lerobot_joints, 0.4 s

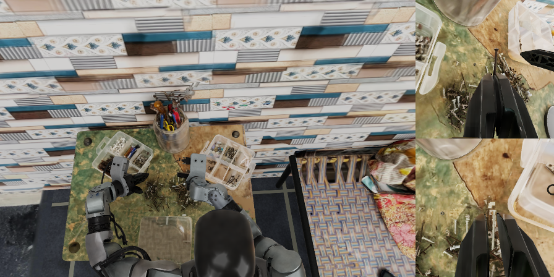R joints -62 16 16 27 60 40 -58, 351 87 61, 62 18 -76, -4 -97 -26, 8. L joints -36 66 -1 21 -58 58 -48, 329 232 110, 55 -65 -53, -38 -76 53, 0. Camera -38 52 1095, 45 -2 -89, -3 -100 1
{"right_j1.pos": -61.8, "right_j2.pos": 16.1, "right_j3.pos": 16.2, "right_j4.pos": 27.0, "right_j5.pos": 59.5, "right_j6.pos": 40.1, "right_j7.pos": -58.2, "right_grip.pos": 10, "left_j1.pos": -36.3, "left_j2.pos": 65.6, "left_j3.pos": -1.1, "left_j4.pos": 20.9, "left_j5.pos": -57.9, "left_j6.pos": 58.0, "left_j7.pos": -47.6, "left_grip.pos": 0}

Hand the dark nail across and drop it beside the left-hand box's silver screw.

{"right_j1.pos": -68.8, "right_j2.pos": 21.0, "right_j3.pos": 16.6, "right_j4.pos": 43.4, "right_j5.pos": 54.3, "right_j6.pos": 31.4, "right_j7.pos": -59.2, "right_grip.pos": 10, "left_j1.pos": -40.5, "left_j2.pos": 68.5, "left_j3.pos": -6.0, "left_j4.pos": 22.9, "left_j5.pos": -51.4, "left_j6.pos": 56.3, "left_j7.pos": -47.2, "left_grip.pos": 0}
